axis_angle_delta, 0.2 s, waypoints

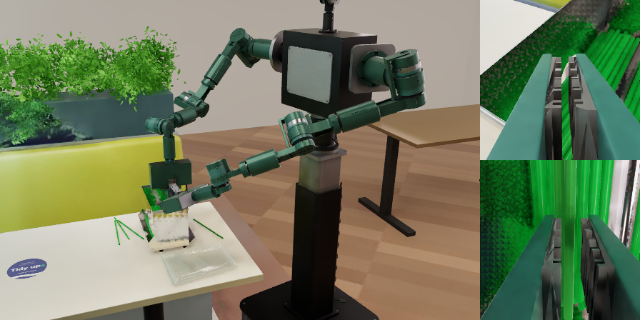R 531 -200 106, 0 0 -100, 97 -23 0, 10. L 610 -81 169, 30 -85 -44, -94 -34 0, 5. Base. Camera 1219 1362 896, -50 -79 -34, -84 54 0

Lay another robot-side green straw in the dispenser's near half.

right rotation: -0.31 0.76 -0.57 0.1; gripper: 1.9
left gripper: 0.3
base: 0.0 0.0 0.0
